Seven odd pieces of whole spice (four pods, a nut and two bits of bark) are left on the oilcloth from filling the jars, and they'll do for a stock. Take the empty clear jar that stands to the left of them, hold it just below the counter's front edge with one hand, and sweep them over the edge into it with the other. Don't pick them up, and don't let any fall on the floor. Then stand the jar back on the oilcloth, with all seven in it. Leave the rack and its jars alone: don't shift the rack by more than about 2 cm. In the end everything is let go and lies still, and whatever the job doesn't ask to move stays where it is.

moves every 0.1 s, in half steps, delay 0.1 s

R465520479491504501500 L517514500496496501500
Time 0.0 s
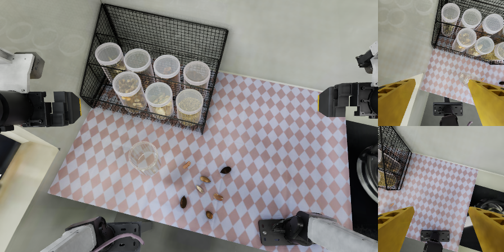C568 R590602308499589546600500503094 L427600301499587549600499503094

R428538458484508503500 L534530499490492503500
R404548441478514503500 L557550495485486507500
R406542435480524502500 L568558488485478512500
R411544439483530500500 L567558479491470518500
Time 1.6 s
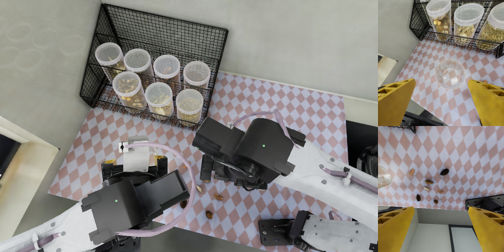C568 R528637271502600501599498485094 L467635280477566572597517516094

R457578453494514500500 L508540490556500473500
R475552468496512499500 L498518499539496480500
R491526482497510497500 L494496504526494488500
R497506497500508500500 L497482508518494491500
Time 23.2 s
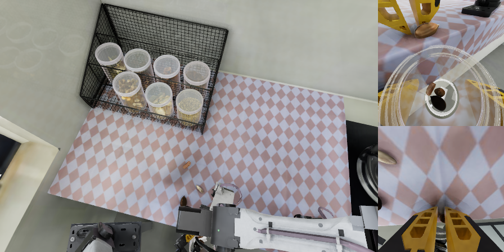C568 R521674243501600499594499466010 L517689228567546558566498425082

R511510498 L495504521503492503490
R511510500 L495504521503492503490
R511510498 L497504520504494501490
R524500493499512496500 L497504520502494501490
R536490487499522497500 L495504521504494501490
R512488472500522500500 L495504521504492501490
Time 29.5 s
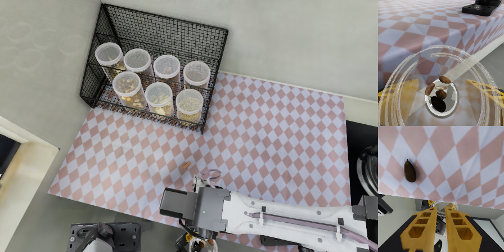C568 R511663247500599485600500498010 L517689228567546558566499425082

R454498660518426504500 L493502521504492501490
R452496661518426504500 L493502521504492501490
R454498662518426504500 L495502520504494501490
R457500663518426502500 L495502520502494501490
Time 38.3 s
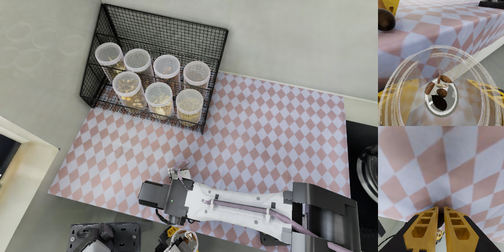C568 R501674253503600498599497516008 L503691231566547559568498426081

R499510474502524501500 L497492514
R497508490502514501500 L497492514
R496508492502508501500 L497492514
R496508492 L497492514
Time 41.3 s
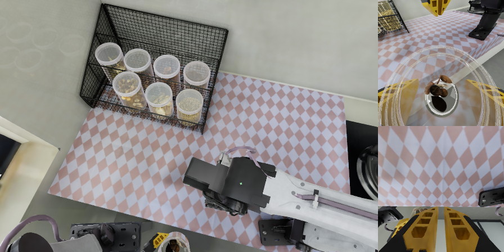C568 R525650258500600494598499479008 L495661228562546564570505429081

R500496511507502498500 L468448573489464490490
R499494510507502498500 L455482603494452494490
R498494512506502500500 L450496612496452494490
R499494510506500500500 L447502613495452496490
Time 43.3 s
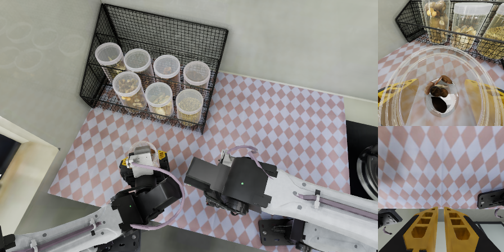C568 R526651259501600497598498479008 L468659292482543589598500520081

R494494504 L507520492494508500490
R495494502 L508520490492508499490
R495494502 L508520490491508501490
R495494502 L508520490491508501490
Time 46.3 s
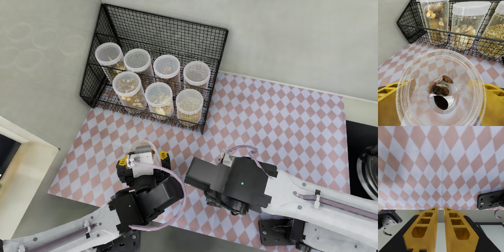C568 R526650260502600498598498479008 L468656290481546587598506518093

R496496501 L535392474508504477500
R497496501 L528392461508502477500
R496496501 L517412445507500479500
R496496501 L513428434507496479500
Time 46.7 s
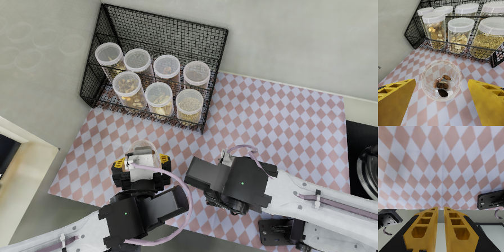C568 R526650260501600498598498479008 L469643284482547586598511515093

R496496501 L516452455509494474500
R498498499 L528472482511492463500
L525482496508494467500
L518484498503498480500
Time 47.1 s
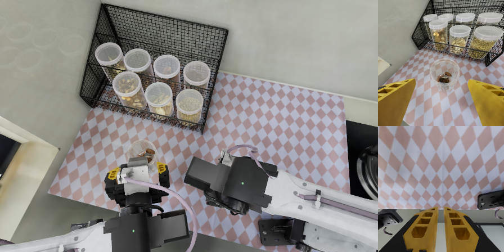C568 R526650260501600498598498479008 L469637278481546587598507517093

L518486496503502486500
L518486496502502488500
L518486496501504490500
L518486498501504492500
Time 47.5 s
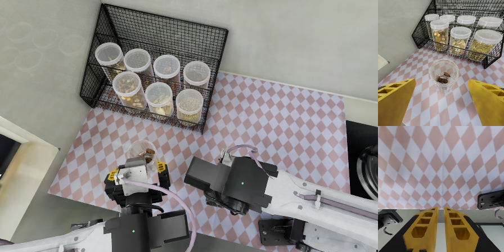C568 R526650260501600498598498479008 L469637278482545587598503519093

L518486498501504492500
L518486498501504492500
L518486498501504492500
L518486498501504492500
L518486498501504492500
L514490496500504494500
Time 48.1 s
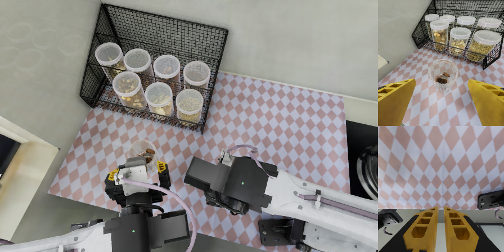C568 R526650260501600498598498479008 L469636278482545587598502519093

L510494497
L505496498
L504498499
hold
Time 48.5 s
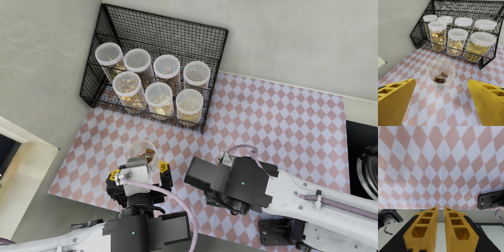C568 R526650260501600498598499479008 L471636278484545588598501518093

hold
hold
hold
hold
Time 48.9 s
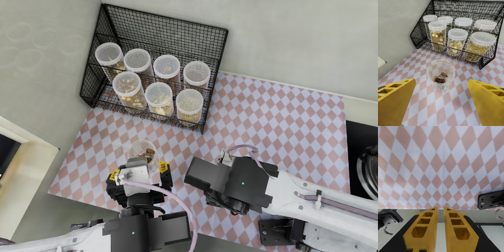C568 R526650260501600498598499479008 L471636278484545588598501518093

hold
hold
hold
hold
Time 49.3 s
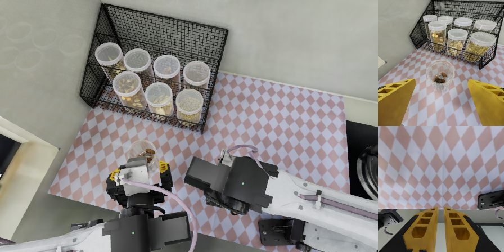C568 R526650260501600498598499479008 L471635278484545588598500518093

hold
hold
hold
hold
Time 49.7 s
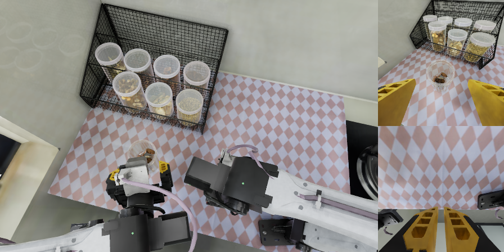C568 R526650260501600498598499479008 L471635278484545588598500518093

done
